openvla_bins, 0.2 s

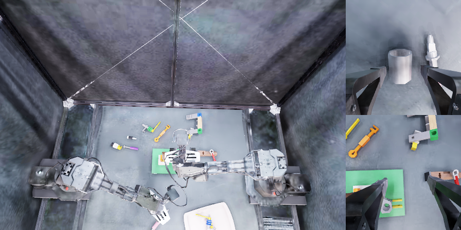R 48 160 1150, 7 -25 97, 100 -2 -8, 59. L -81 449 1152, -2 43 90, 60 73 -33, 51. Camera 1256, 3 -42 -90

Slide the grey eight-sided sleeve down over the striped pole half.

128 128 128 128 128 128 255 128 128 127 128 128 128 219
